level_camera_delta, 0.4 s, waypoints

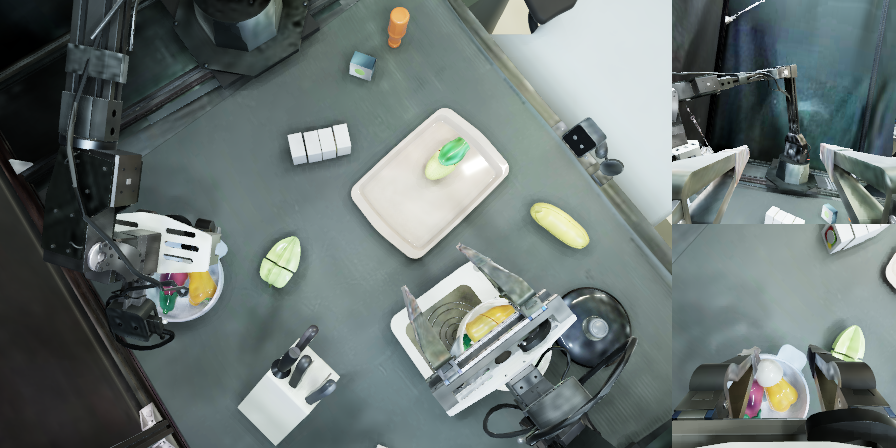R -185 667 132, 23 94 24, 96 -18 -21, 47. L 99 487 54, -61 -25 75, 79 -15 59, 60. Camera 758, 0 98 21, 100 0 0

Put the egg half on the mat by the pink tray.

R466497453503518498501 L500500500500500500500
